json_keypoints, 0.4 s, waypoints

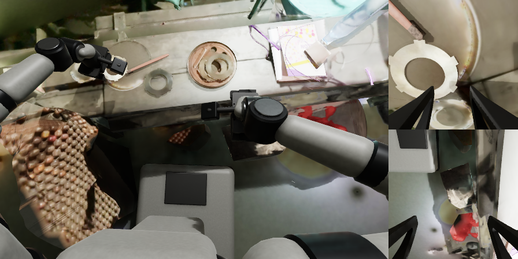R 297 -184 137, -1 1 -100, 100 -1 -1, 89. L 495 266 40, 0 1 -100, -96 26 0, 45. Camera 145 -76 744, 20 3 -98, 1 -100 -3
{"right": {"points": [297.9, -184.9, 257.3, 242.0, -183.5, 137.9, 351.2, -184.6, 136.7]}, "left": {"points": [494.7, 265.8, 160.1, 463.3, 275.1, 40.1, 526.1, 257.9, 40.0]}}

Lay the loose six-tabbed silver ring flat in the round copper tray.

{"left": {"points": [495.0, 263.2, 128.9, 464.3, 272.4, 8.7, 527.8, 254.8, 9.2]}}
